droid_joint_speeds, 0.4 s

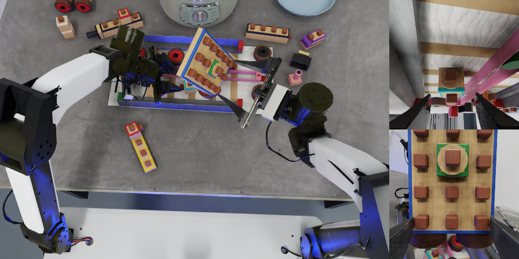R joints 13 87 32 57 -49 -21, 342 -88 200, 45 89 -1, 82 -41 39, 77. L joints -21 119 83 -25 36 -129, 417 37 53, 12 -70 -70, 99 17 1, 43. Camera -2 -28 795, 35 2 -94, 3 -100 -1

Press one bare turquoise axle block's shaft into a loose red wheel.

[0.00, 0.00, 0.00, 0.00, 0.00, 0.00, 0.59, -0.09, 0.17, 0.04, 0.18, -0.05, -0.12, 0.50]
